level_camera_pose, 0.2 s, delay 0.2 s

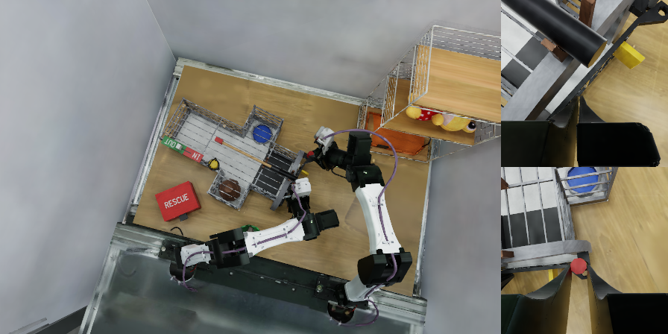R 224 958 236, -67 60 44, 58 4 82, 18. L 157 1031 114, -15 53 84, 98 -2 19, 0. Camera 1117, 0 98 19, 100 0 0
R556739309433560544558504582018 L539758279485553584598498519000

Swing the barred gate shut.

R556737310434559546558502582000 L538757279483551585598501519000
